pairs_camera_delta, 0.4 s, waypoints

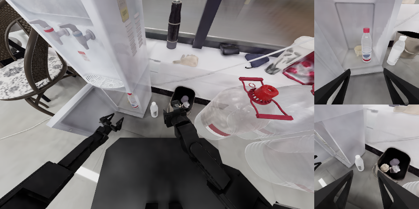R 69 30 489, -26 -47 84, 95 -26 15, 59. L -282 88 630, 38 -68 63, 92 33 -21, 80. Base. Camera 782, 0 -50 -87

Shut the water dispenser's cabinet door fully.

R: position x=+2 y=+0 z=-2 rotation rx=+0.0 ry=-0.1 rz=+0.3 grip=+1 | L: position x=-1 y=-1 z=-3 rotation rx=+0.1 ry=+0.0 rz=+0.1 grip=+1 | base forward=+0 left=+0 turn_left=+0.0
